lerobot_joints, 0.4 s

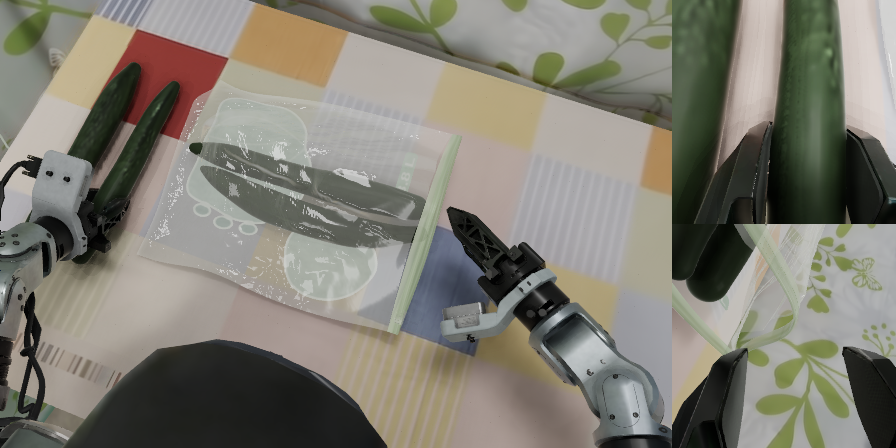R joints -44 -46 34 18 -65 -32 -14, 349 -56 112, 53 82 -22, -12 33 94, 48. L joints 4 44 27 -3 -33 41 -20, 252 352 17, 74 3 -67, 5 -100 1, 32. Camera 101 -15 690, 32 13 -94, 38 -92 0
{"right_j1.pos": -44.0, "right_j2.pos": -46.1, "right_j3.pos": 33.8, "right_j4.pos": 17.7, "right_j5.pos": -65.1, "right_j6.pos": -32.5, "right_j7.pos": -14.3, "right_grip.pos": 59, "left_j1.pos": 3.5, "left_j2.pos": 43.6, "left_j3.pos": 27.2, "left_j4.pos": -2.5, "left_j5.pos": -32.9, "left_j6.pos": 41.5, "left_j7.pos": -20.3, "left_grip.pos": 39}

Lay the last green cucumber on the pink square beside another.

{"right_j1.pos": -43.9, "right_j2.pos": -45.9, "right_j3.pos": 34.6, "right_j4.pos": 17.8, "right_j5.pos": -65.5, "right_j6.pos": -32.2, "right_j7.pos": -14.6, "right_grip.pos": 58, "left_j1.pos": 4.0, "left_j2.pos": 43.7, "left_j3.pos": 26.8, "left_j4.pos": -2.3, "left_j5.pos": -32.8, "left_j6.pos": 41.2, "left_j7.pos": -20.8, "left_grip.pos": 0}
